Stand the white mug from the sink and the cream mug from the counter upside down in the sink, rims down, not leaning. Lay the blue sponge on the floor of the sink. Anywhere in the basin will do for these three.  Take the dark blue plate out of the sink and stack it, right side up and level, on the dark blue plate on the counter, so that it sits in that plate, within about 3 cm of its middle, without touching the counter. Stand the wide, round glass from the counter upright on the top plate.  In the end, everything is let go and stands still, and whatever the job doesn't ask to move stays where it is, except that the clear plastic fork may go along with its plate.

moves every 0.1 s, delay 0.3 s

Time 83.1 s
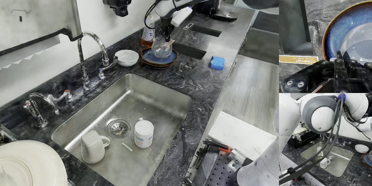C540 R544605494520595524437531429006e587516375

hold
hold
R501500498
R501500498
R500500498
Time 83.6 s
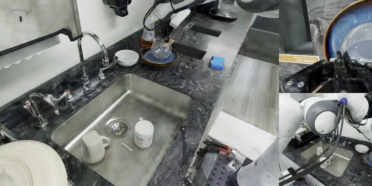C540 R543606496522594525438533429006e585518377

R500500498
R500500498
hold
hold
hold
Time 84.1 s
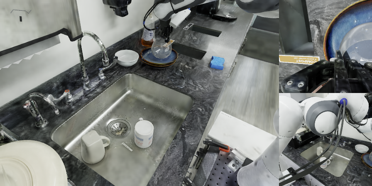C540 R543606496522594525437533429006e585518377

R500500498499500500526
R500500498499500500526
R500500498499500500525
R500499499500500500516
R500499500500500500506
hold
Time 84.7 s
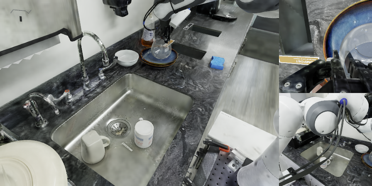C540 R543607496522594524437533429020e585518377

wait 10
R499497499
R498493498
R496484495
R494476493
R500470485
R505467477
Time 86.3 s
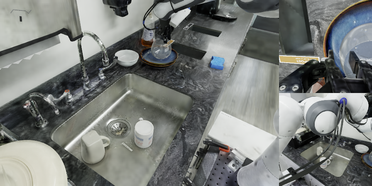C540 R543605495523594524437533429031e585518376

R524470459
R541474443
R557482435498503503500
R566488433499506504500
R571501441499513506540
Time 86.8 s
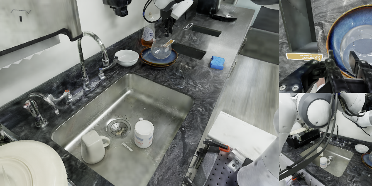C540 R545594491524594525437535430031e587510370

R572511451500519508540
R573523466501527511540
R572531478501532513540
R572539492501539514535
R571544503502544515526
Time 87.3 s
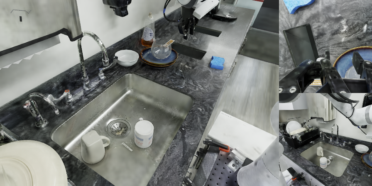C540 R569590474523595519426530440048e597495355

R568547514501548516517
R565551522501550516508
R558551529500548515500
R553549536500546513500
R542542539500541511500
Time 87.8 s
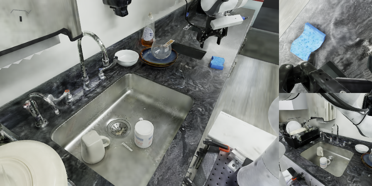C540 R602604470514599506401514495088e605495356

R534537539499536510500
R522529533499527507500
R515522528499520506500
R506514521499512504500
R502508515500507503500
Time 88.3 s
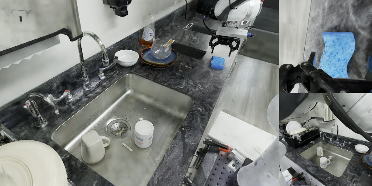C540 R620618478504600501409504541088e611504367

R500505510500504502500
R499504507500503502500
R499504505
R499505505
R500505505
